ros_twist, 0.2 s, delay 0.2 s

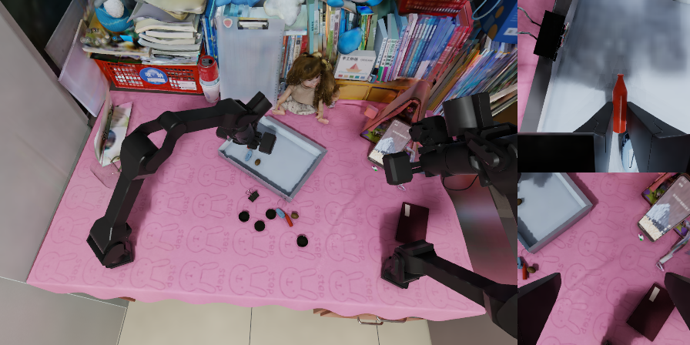R 183 -322 282, 47 16 -87, 31 -95 -1, 86. L 392 51 32, 34 -12 -93, -31 -95 1, 8. Camera -183 -1 830, 50 1 -87, 6 -100 2

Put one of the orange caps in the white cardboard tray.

right_twist: {linear: {x: 0.000, y: 0.000, z: 0.000}, angular: {x: 0.00, y: 0.00, z: 0.00}}
right_gripper: {position: 0.086}
left_twist: {linear: {x: 0.000, y: 0.000, z: 0.018}, angular: {x: 0.00, y: 0.00, z: 0.00}}
left_gripper: {position: 0.045}
